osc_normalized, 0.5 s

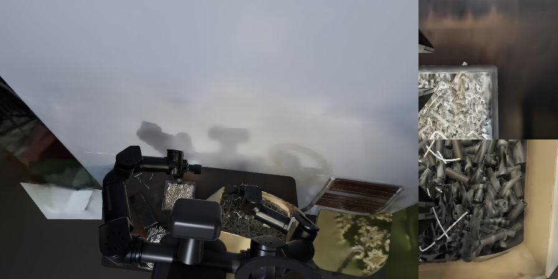R 359 -233 108, 2 0 -100, 99 -11 2, 8. L 456 152 115, 0 0 -100, -100 -5 0, 43. Camera -82 -44 1357, 57 4 -82, 11 -99 3

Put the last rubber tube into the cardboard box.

[0.000, 0.000, 0.000, 0.000, 0.000, 0.000, 1.00, 0.007, 0.002, -0.122, 0.004, 0.001, 0.011, 0.43]
